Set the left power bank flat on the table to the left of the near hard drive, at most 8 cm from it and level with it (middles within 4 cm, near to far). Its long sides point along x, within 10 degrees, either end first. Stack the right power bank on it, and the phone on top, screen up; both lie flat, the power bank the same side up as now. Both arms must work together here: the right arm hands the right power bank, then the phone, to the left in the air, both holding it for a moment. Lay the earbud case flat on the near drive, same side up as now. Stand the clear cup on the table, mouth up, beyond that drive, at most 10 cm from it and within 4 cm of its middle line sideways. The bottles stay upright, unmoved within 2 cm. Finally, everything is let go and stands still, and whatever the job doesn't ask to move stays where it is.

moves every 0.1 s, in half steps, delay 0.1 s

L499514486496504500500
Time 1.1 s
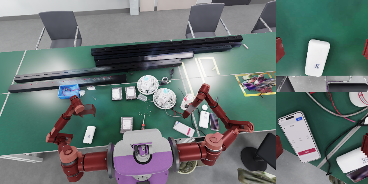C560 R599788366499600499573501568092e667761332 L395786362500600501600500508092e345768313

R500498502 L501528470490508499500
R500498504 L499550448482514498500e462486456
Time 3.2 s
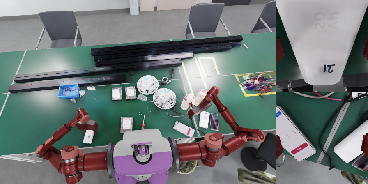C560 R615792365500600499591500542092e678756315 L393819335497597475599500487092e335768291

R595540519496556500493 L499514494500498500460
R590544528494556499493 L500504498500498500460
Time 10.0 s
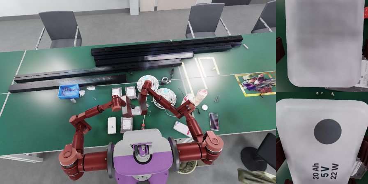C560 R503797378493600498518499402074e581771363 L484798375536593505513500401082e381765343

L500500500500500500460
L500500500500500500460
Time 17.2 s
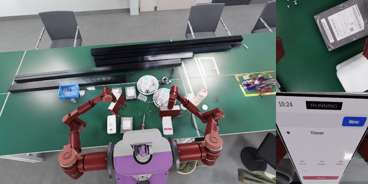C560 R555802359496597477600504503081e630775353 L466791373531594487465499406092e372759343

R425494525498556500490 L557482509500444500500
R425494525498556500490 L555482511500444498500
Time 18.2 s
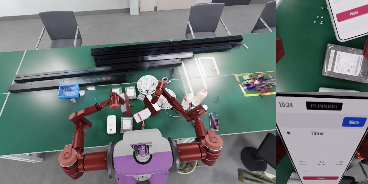C560 R515799374477597489546501411081e600779358 L482786375535594506517500402092e382760346

R442496519498542502490
R459496514500528502490 Le506510497
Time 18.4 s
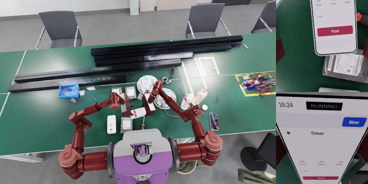C560 R507799377474596493528500404081e594779357 L482786375535594506517500402092e382760346

R479496506500514500490 Le506510497
R496498502e489506493
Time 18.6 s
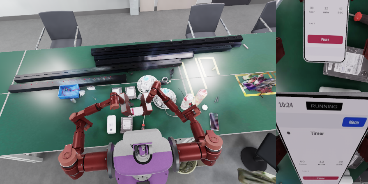C560 R504799378474596495519500402081e591780357 L482786375534594506517500402092e383760346

Re493508493
hold
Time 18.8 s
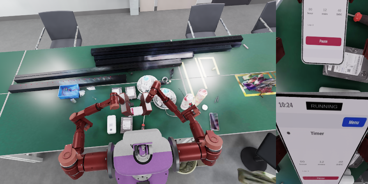C560 R504798378474596495518500402081e590780357 L482786375534594506517500402092e383760346

hold
hold
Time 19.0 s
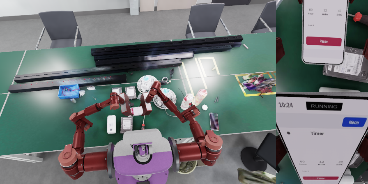C560 R504799378474596495518500402081e590780356 L482786375534594506517500401092e383761346

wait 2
L504524500498504498500
L510548499498508496500
L516558499498506496500
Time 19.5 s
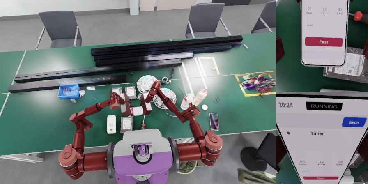C560 R504798378474596495518500402081e590780356 L483789375535593505515500401092e383762345

L520558500
L514544499
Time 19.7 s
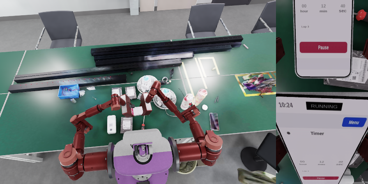C560 R504798378474596495518500402081e590780356 L485796375536593504513499401092e382765343

L510530499
L506516499500502500460
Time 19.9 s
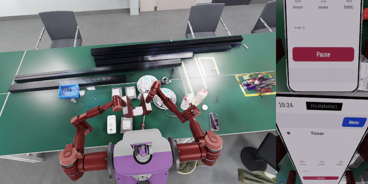C560 R504798378474596495518500402081e590780356 L486800375536593504513499401092e383767342

L502504500500500500460
L500500500500500500460
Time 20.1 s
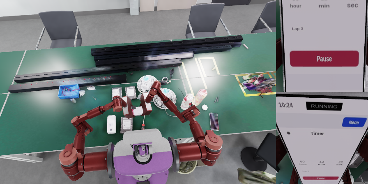C560 R504798378474596495519500402081e590780356 L486801375536593504513499401080e383768341

L500500500500500500460
L500500500500500500460
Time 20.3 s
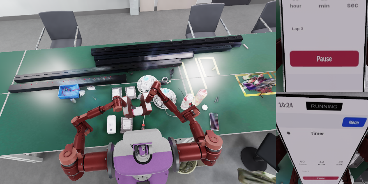C560 R504798378474596495519500402081e590780356 L486801375536593504513499401080e383768341

hold
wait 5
R500500500500500500514
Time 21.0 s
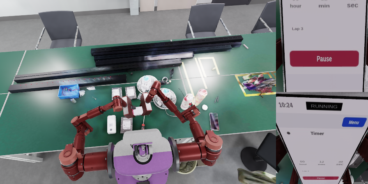C560 R504798378474596495519500402081e590780356 L486801375536593504513499401080e383768341

R500500500500500500511
R498500500500500500506
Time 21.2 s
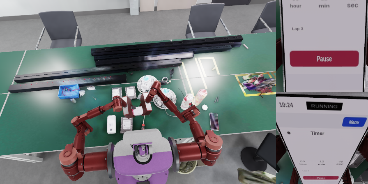C560 R503798378474596495519500402089e590780356 L486801375536593504513499401080e383768341

hold
hold
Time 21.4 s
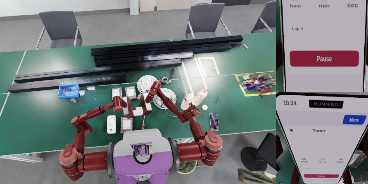C560 R503798378474596495519500402092e590780356 L486802375536593503513499401080e383768341

hold
hold
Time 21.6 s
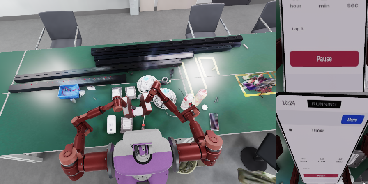C560 R503798378474596495519500402092e590780356 L486802375536593503513499401080e383768341

R508478501
R516454501
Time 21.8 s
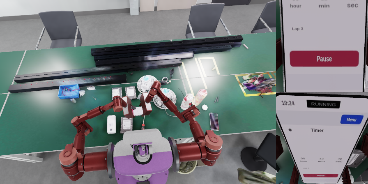C560 R504798378474596495519500402092e590780357 L486802375536593503513499401080e383768341

R549452488500502500500
R585458476
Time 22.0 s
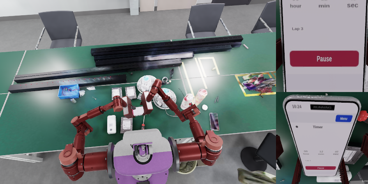C560 R506792378473596495518500402092e591778358 L486802375536593503513499401080e383768341

R604488465500504498500 L486500497500514500490
R610518460498506496500e576538461 L473498491500526500490
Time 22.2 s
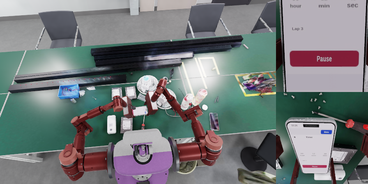C560 R516789375473596495517500402092e596780357 L486802374536593502510499401080e383768341

R612526458498506496500 L453498486500540500490
R612526456498508498500 L439498482500554500490
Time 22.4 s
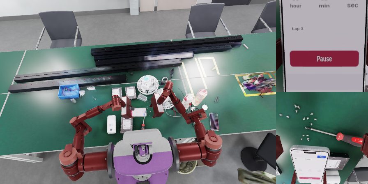C560 R528791370475597495516499401092e604784353 L482802373536593498497499400080e380767341

R616524458498508498500 L435498482500558502490
R618524463500506496500e625502449 L433500484500558502490
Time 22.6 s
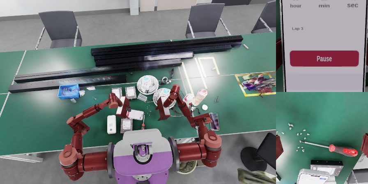C560 R540793365475597495513499401092e615787347 L475802371534593490475499403080e376765340

R619522469498508496500e637486446 L433498482500558500490
R625518473498508496500 L434498480500558500490
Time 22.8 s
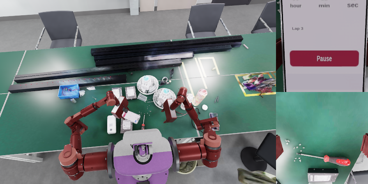C560 R553795361476597496511498401092e628787340 L468802369531593482453499412080e373763340

R622514479500510496500 L433500482500558502490
R622512485500510496500 L433500482500558502490
